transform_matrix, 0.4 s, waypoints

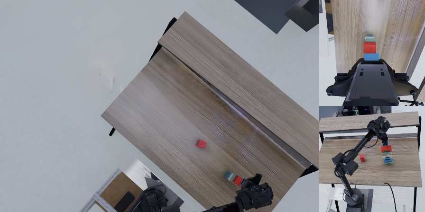R 276 -186 225, 2 -1 -100, 99 10 2, 29. Camera 219 148 1184, 8 7 -99, 63 -78 0
matrix: -0.101 0.995 0.019 0.276 0.995 0.101 -0.009 -0.186 -0.011 0.018 -1.000 0.225; gripper: 0.029

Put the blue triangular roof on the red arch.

matrix: -0.072 0.997 0.001 0.272 0.997 0.072 0.001 -0.190 0.001 0.002 -1.000 0.197; gripper: 0.000
